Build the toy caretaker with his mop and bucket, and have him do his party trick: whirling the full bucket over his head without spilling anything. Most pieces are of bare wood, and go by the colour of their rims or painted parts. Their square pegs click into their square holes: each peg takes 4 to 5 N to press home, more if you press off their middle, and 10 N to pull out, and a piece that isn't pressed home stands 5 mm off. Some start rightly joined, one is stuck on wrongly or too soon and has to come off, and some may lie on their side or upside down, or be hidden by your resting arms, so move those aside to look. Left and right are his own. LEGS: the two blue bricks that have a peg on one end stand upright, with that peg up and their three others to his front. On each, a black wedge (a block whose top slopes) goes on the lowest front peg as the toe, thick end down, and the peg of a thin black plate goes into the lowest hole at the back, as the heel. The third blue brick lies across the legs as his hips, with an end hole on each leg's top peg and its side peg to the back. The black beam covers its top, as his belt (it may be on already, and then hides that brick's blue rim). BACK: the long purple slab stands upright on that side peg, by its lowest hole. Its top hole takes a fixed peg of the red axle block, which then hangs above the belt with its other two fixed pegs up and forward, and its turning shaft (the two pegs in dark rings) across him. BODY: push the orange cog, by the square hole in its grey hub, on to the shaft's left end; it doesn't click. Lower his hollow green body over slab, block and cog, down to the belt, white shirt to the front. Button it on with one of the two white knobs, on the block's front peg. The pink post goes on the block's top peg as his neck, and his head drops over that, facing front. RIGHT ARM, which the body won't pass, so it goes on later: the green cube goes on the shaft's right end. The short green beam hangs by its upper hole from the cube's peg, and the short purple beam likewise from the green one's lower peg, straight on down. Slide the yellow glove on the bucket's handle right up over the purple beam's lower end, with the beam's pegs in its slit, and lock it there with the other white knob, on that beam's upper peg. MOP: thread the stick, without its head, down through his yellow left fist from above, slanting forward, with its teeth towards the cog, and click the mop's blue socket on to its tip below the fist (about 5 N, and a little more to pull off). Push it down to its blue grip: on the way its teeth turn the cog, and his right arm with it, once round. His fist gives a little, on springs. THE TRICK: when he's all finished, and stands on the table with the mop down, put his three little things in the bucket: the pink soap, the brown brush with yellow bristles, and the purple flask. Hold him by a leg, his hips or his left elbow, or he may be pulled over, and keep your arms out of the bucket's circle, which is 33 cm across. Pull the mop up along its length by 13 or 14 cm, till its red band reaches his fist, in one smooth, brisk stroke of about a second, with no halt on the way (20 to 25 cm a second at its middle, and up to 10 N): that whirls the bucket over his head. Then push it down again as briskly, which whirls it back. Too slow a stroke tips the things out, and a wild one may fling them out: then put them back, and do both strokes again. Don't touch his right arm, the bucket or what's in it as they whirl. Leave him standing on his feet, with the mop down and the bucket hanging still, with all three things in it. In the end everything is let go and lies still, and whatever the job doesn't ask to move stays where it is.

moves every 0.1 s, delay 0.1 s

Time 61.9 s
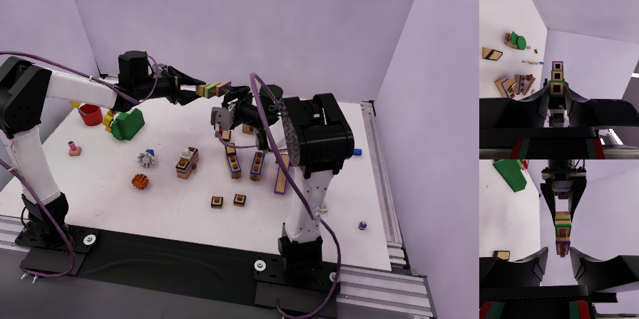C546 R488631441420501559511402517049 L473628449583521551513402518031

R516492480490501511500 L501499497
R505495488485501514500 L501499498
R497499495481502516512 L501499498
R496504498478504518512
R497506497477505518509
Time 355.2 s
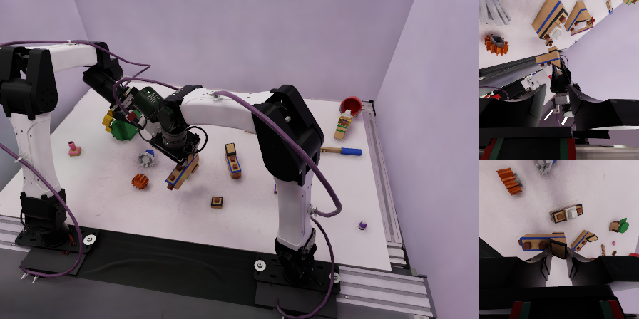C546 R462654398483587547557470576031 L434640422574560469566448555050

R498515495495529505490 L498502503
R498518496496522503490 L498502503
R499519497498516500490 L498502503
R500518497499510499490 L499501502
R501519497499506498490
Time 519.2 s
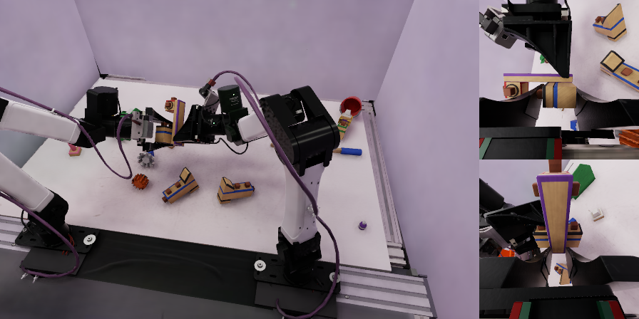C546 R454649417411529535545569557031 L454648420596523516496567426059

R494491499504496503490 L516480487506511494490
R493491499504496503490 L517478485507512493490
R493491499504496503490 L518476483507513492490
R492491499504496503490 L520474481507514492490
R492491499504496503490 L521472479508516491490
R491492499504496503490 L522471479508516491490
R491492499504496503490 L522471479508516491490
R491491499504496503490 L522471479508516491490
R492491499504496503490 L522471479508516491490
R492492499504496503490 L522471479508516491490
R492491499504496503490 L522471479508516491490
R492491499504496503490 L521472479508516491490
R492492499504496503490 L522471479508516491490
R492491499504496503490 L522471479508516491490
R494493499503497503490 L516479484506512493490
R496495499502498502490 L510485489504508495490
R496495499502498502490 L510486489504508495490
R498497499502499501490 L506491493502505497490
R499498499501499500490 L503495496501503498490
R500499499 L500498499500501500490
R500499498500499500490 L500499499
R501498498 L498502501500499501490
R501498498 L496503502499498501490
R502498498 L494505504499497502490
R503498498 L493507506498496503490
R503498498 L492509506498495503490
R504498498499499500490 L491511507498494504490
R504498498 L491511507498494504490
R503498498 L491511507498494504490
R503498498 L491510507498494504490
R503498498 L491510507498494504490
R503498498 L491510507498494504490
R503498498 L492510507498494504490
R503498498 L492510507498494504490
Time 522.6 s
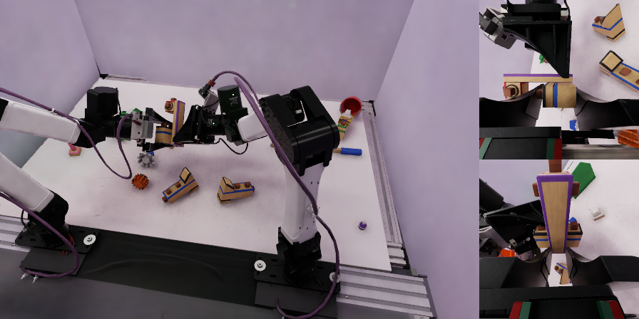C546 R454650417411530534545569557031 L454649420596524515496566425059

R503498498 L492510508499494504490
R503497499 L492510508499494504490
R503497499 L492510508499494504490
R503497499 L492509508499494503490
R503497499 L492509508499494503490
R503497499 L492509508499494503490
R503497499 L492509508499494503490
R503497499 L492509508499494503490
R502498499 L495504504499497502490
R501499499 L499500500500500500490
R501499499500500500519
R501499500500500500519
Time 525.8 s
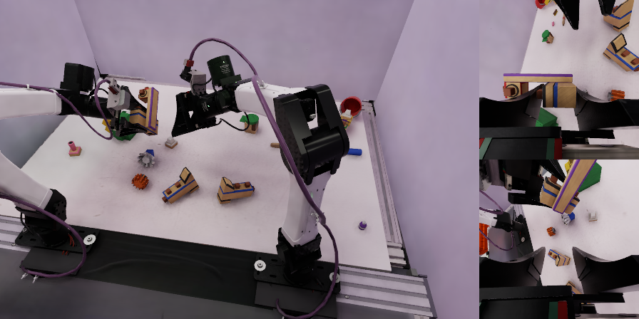C546 R457639412418552522545537581061 L434644430592534520505542409059

R494518480507481476500 L504491500470495496490
R496516479507481477500 L506490500471494496490
R497515477507480477500 L507491501471493496490
R499514476507479477500 L507492502471492497490
R500513476506478478500 L508492503471492498490
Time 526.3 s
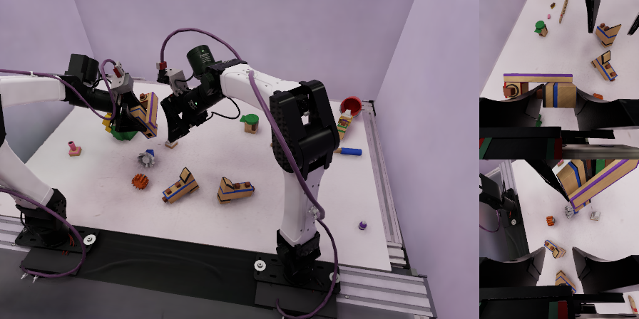C546 R455637407426566513534519592061 L434643431591538517513514402059

R502514476506478478500 L508492504471491499490
R504515476505478479500 L508492503472491500490
R504519477505477479500 L509493502472491501490
R504521478505476479500 L509493502472491501490
R503525481505475480500 L510493501472490501490
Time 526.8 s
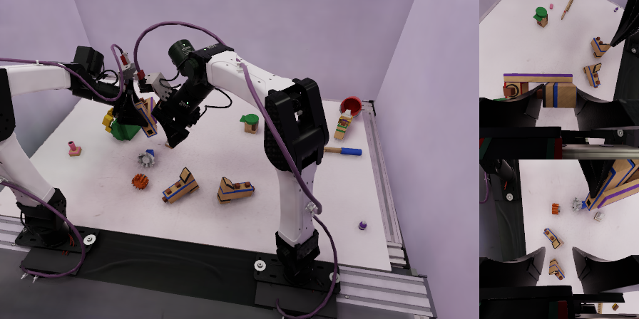C546 R455636400438578504512504599061 L434643434588545516526483405059

R503529482504475480500 L511493500472490501490
R502534485504475481500 L512492499472490501490
R501539488504475481500 L512492500472490501490
R499546491504474482500 L512492500472490501490
R498552493504473483500 L512492500472490502490
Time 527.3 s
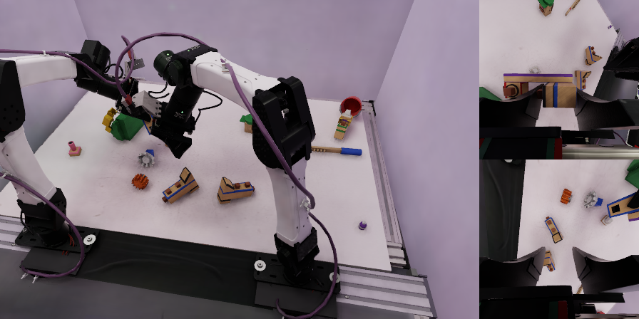C546 R457643395455589493481498598061 L434643436584553513541454421059

R497557495503473484500 L512492499472490502490
R498561494502473484500 L513491499473490502490
R500553493501479487500 L512493497479492501490
R502557491500478487500 L512493497479492502490
R501558490500477487500 L512492497479491502490
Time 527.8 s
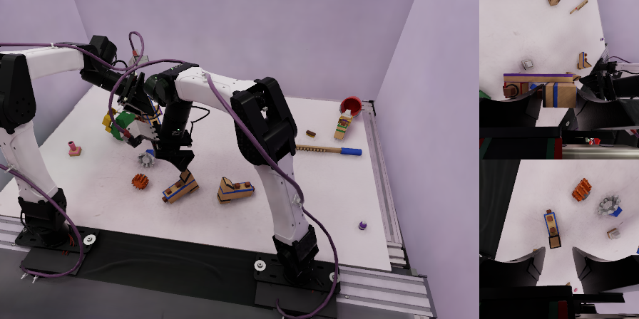C546 R457657395469594487456498590061 L436643436580559509552437442059

R500549491500481489500 L512492499483493501490
R500541490499486491500 L512492500481492502490
R501528490499492493500 L512493499479491502490
R501519492499495495500 L514492501476490503490
R502518491498496494500 L514493500475489504490
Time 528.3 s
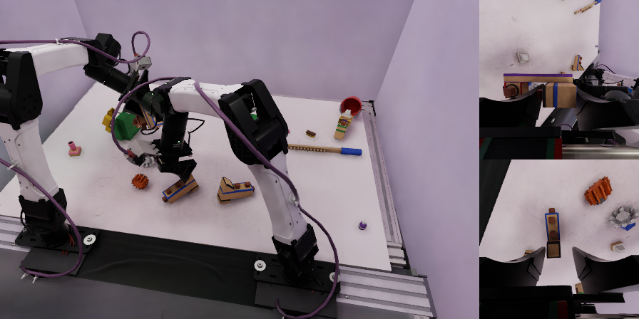C546 R456665395475596485444498583061 L437642438577563506561430463059

R502518490498497494500 L514493499474488504490
R502518489497497494500 L514494498473487505490
R502518489497498494500 L513495497473486505490
R502518489497498494500 L513496497473486505490
R502518489497498494500 L513498497473486506490
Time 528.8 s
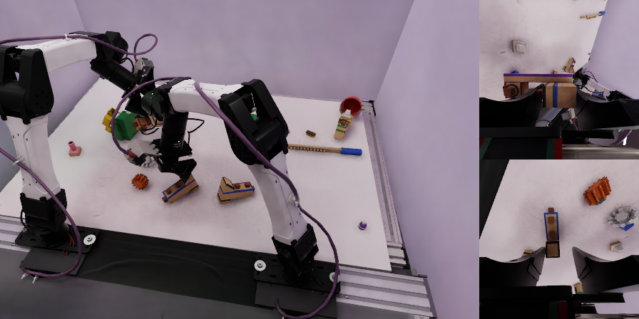C546 R456665395475596485443498582061 L439642439572569500569428494059

R502518489497498494500 L514499498473486506490
R502518489497498494500 L514501499473486506490
R502518490497498495500 L514503498473485507490
R503515492497499495500 L513506498474485507490
R503509496499500497500 L513508498474485507490
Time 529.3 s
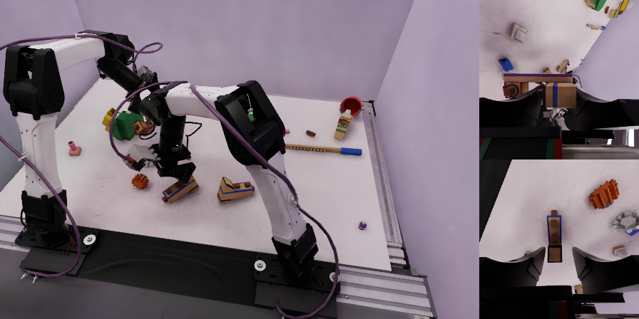C546 R456669393480596483441502581061 L440645440567574492573437526059

R502502500 L513512498474485507490
L514515499474485507490
L513517498476485507490
L513516498478487506490
L512513498481488505490
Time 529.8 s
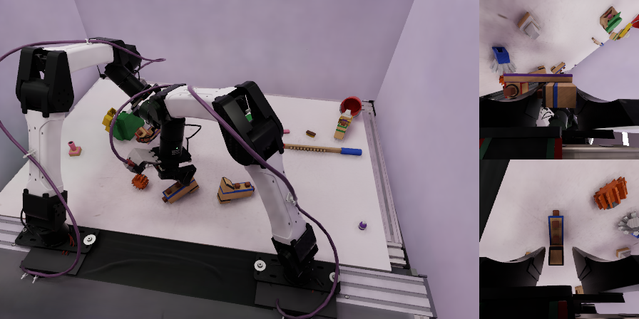C546 R457670393481597483441502581061 L442652441563576485571452551059

L511508497486492503490
L510508496487494503490
L510507495489495502490
L510509495489495502490
L510510495488495502490
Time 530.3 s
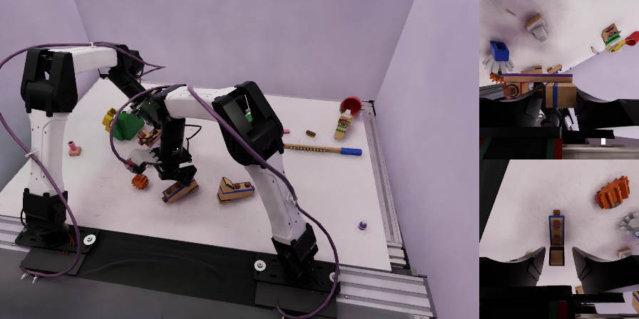C546 R457670393481597483441503581061 L442655441561577482567462564059

L510511495488495502490
L510513495488496502490
L509510494490497502490
L509506494493499501490
L509503494495500500490
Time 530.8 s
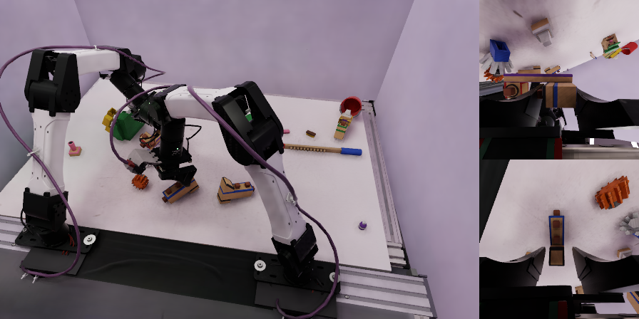C546 R457670393481597483441503581061 L443658441560577479564469570059

L509502493495500500490
L509502493495500500490
L508502493495500500490
L508502493496501499490
L508502493496501499490
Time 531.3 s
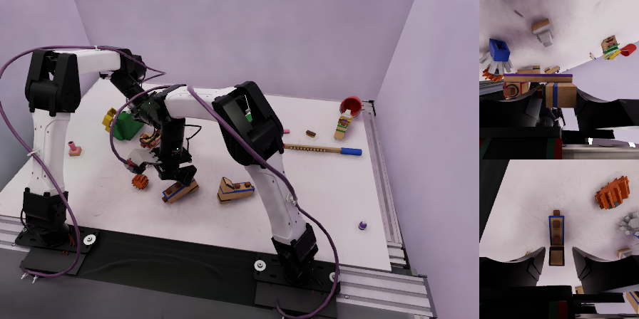C546 R457670393481597483441503581061 L443658442560577479563470571059

L508502493496501499490
L508502493496501499490
L508502492495501499490
L508502492495501499490
L508502492495501499490
L508502492495501499490
L508502492495501499490
L507502493495501499490
L505501494496500499490
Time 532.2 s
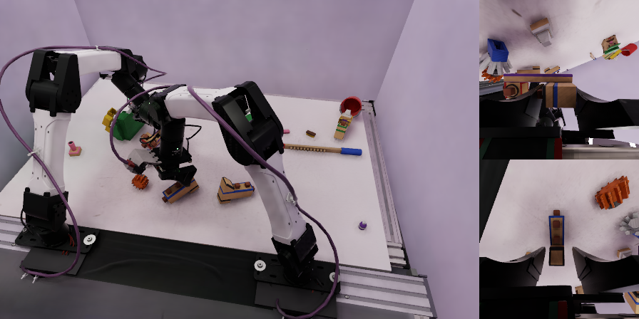C546 R457670393481597483441503581061 L444659441560577479564470571059

L503500497497500499490
L502500497497500499490
L502500497497500499490
R497507495500499502500 L502500497497500499490
R495513491501499503500 L502500497497500499490
R493515489501499504500 L502500497497500499490
R490513493501500504500 L502500497497500499490
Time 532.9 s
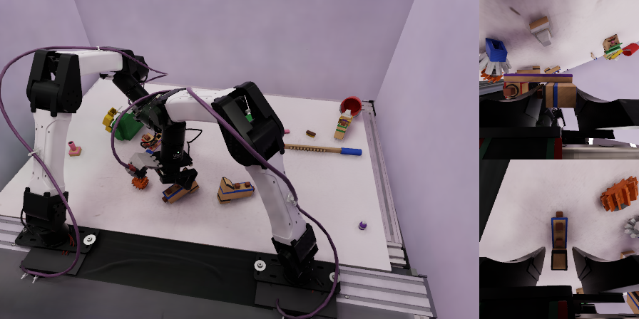C546 R458674390482597482440504580061 L444659441560577478564470571059

R488509500502500505500 L502500497497500499490
R489507502502501505500 L502500497497500499490
R492508501501501503500 L502500497
R493508500 L502500498
R493508500 L502500498
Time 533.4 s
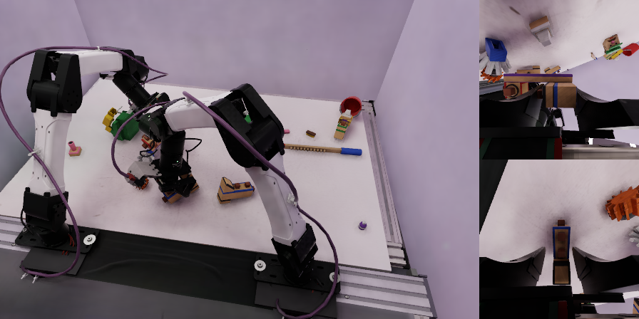C546 R455677389479597484440500580061 L444659441559577478564471571059

R494510499 L502500498
R496511499 L501500498
R497509499 L501500498
R498508499 L501500498
R499507499 L501501498
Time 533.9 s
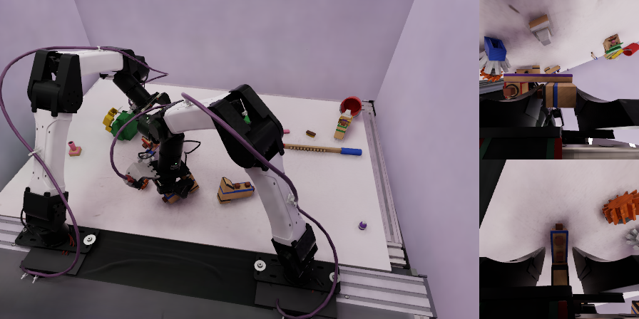C546 R454678389478596485440498580061 L445658441559577478564471571059

R499507499 L501501498
R499507499 L501501498
R499507499 L501501498
R499506499 L501501498
R499506499 L501501498
R499506499 L501501498
R499507499 L501501498
R499507499 L501501498
R499506499 L501501498
R499506499 L501501498
R499506499
R500506499 L501501498
R499506499 L501501498
R499506499 L501501498
R499506499 L501501498
R499506499 L501501498
R499506499 L501501498
R499506499 L501501498
R499506499 L501501498
R499503500
hold
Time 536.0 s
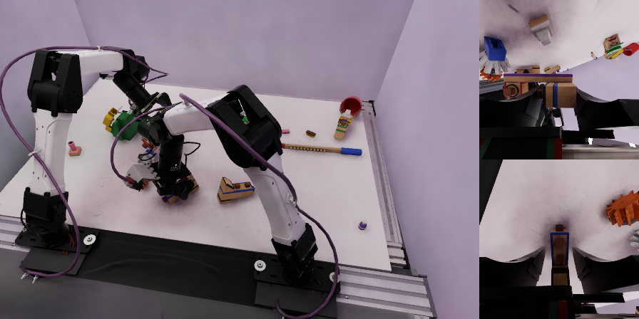C546 R454680389479596484441500581061 L445658441559577478564471571059

hold
R498499500
R498499500499500501460
R498499500499500501460
R498499500499500501469 L501501498
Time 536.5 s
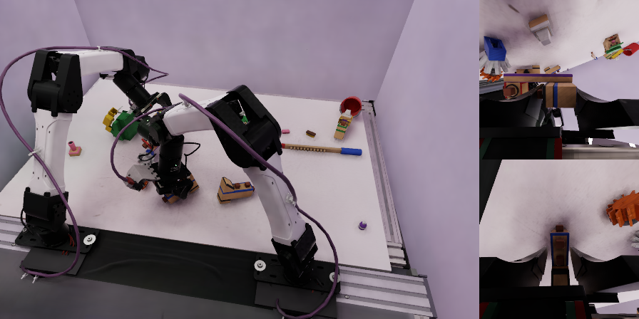C546 R454680389479596484441500581031 L445658441559577478564471571059

R499499500499500501489
R499499500499500501489
R499499500499500501489
R498487500
R498475500
R505463506501501501490
R512455512503503500490
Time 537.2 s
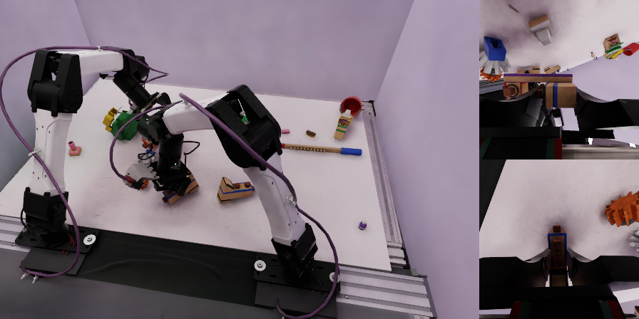C546 R453677389478596484441500581031 L445658441559577478564471571059

R520453515504504499490
R530453521507507498490
R538455528509509498490
R544459532511510497490
R536468526510507497490
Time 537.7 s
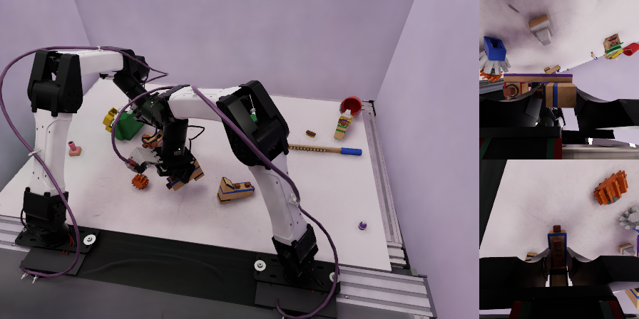C546 R459668394479597487446500584031 L445658441559577478564471571059

R537471525511507496490
R538471523511507495490
R544469525512508495490
R540472522511507495490
R544473520510507495490 L511501490498503499490
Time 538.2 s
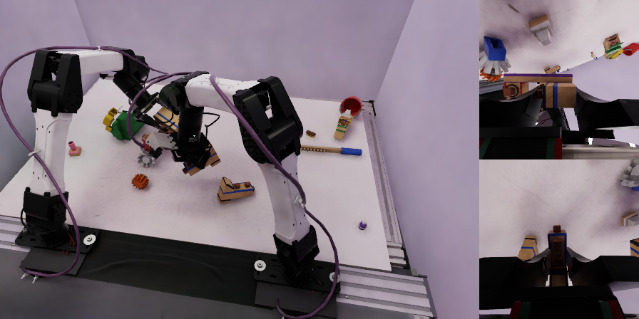C546 R472661403481598497457494590031 L445658441559577478564471571059

R546475516510507493490 L521501481498507499490
R551474516510507492490 L531501473498510499490
R545477513509506493490 L528502475499509499490
R546476512509506492490 L527503475499509499490
R548477510508507492490 L521502479501508500490
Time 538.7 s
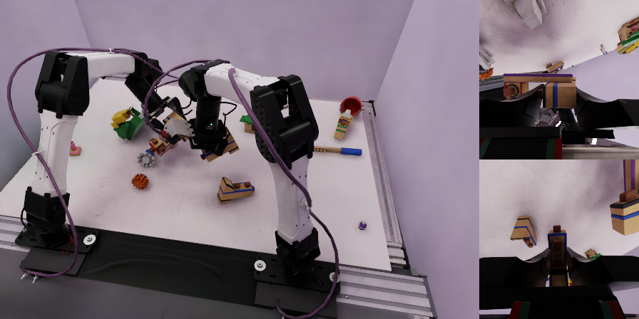C546 R484655409486599506466489593031 L456659431557575467572474564059

R554476510509508491490 L520498480504509500490
R548478507508507492490 L515495486505507500490
R533482501507505492490 L518495481505508500490
R518487495506503493490 L519495478505509500490
R512492493505503493490 L520495476505510499490
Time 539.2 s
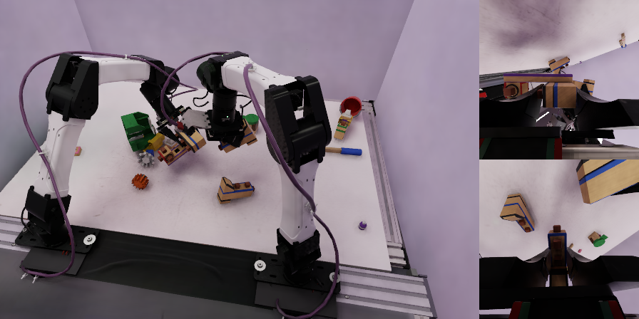C546 R495651412491599512473486595031 L464660422553575460579475556059

R510493492505503494490 L515495482506508499490
R508490495505502495490 L511495485505506499490
R509489498505502497490 L507495490506505499490
R509489500505502497490 L507495491506505499490
R509489500505502497490 L505495493506504499490
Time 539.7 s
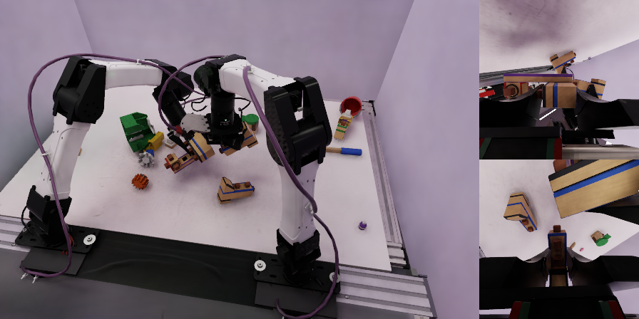C546 R495652410495599512474487596031 L470660414549574454584475548059

R509489500505501497490 L506495493506504499490
R509489500505501498490 L504495495506503499490
R508489500505501498490 L503495497506503499490
R508489500505501498490 L502495498506502499490
R508489500505501498490 L502495498506502499490
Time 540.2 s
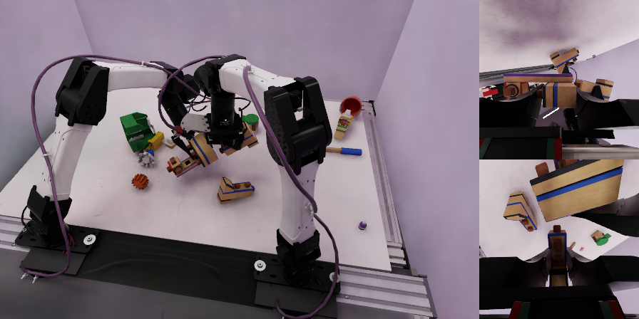C546 R496651410495599512474487596031 L473660409547574452586475544059

R508489500505501498490 L502495498506502499490
R508489500505501498490 L501495501506502499490
R507490500504501498490 L499495503506501499490
R505494501503501498490 L498495505506500499490
R503499501 L498495506506500498490
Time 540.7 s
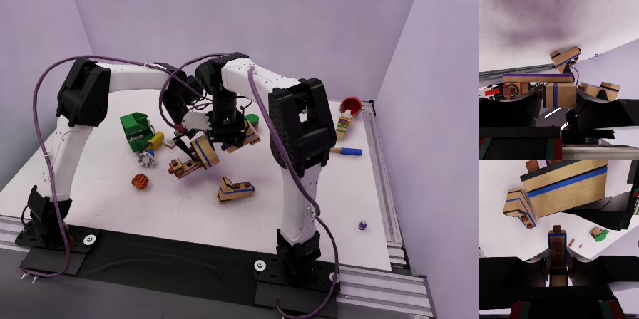C546 R497648410496598517475483595031 L474660407545574451587475543059

R502502500 L498495506506500498490
R501502500 L498495506506500498490
R501502500 L498495506506500499490
R500503500 L498495506506500499490
R500503499 L498495506506500498490
R500503499 L498495506506500498490
R500503500 L498495506506500499490
R500502500 L498494507506500498490
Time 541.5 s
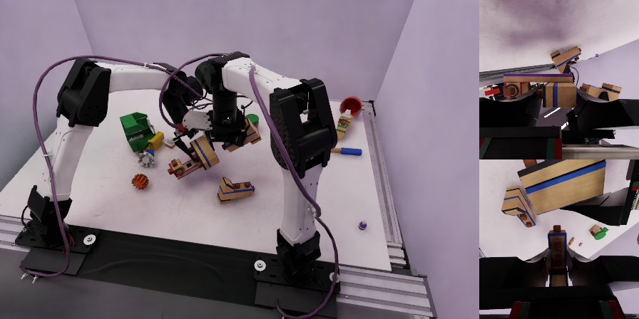C546 R498648410496598517475482595031 L474660407545574451587475543059

R500502500 L498494507506500498490
R500502500 L498494507506500498490
R500502500 L498494507506500498490
R500502500 L498494507506500498490
R500502500 L499494506506500498490
R500502500 L499494505506500499490
R500502500 L499494504505500499490
R500502500 L499494503505501499490
R500502500 L498494503505501499490
R500502500 L498494503505500499490
R500502500 L498494503505500499490
R500502500 L498494503505500499490
